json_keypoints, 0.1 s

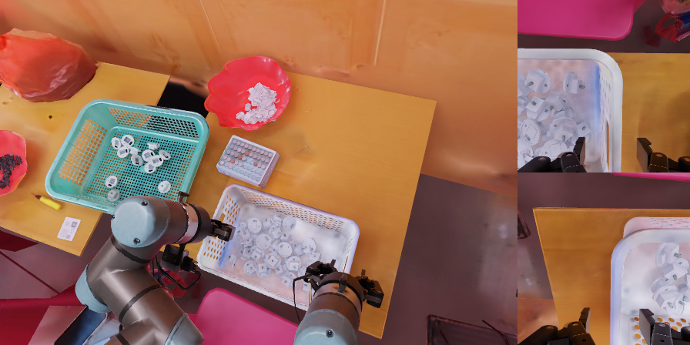R 439 -138 88, 45 -3 -89, 8 100 1, 56. L 463 162 86, 24 -2 -97, 8 100 0, 58. Camera 331 -132 865, 32 27 -91, 28 -94 -18
{"right": {"points": [384.7, -134.1, 194.5, 436.4, -175.7, 87.5, 442.2, -99.7, 87.9]}, "left": {"points": [434.7, 164.5, 202.7, 466.5, 200.8, 86.2, 460.0, 123.4, 86.2]}}

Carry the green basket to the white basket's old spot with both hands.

{"right": {"points": [384.7, -133.2, 221.6, 436.4, -175.1, 114.6, 442.3, -98.5, 115.0]}, "left": {"points": [434.7, 164.8, 229.0, 466.6, 200.8, 112.4, 460.2, 124.1, 112.4]}}
